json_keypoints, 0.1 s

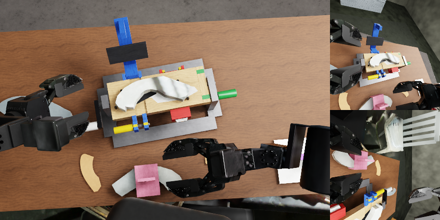R 211 -9 348, -4 85 -53, 100 8 5, 49. L 356 158 456, 40 -55 -74, -90 -7 -43, 49. Camera 163 0 1266, 20 -1 -98, -6 -100 0
{"right": {"points": [215.5, -110.6, 411.7, 176.9, -11.8, 346.0, 245.4, -6.5, 349.6]}, "left": {"points": [308.9, 223.7, 544.2, 325.2, 155.6, 440.8, 387.4, 160.2, 470.8]}}

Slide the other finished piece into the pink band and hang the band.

{"right": {"points": [204.0, -114.2, 400.3, 165.8, -16.2, 332.8, 235.6, -13.2, 333.9]}, "left": {"points": [308.7, 223.6, 544.2, 324.8, 155.5, 440.7, 387.4, 160.2, 470.7]}}
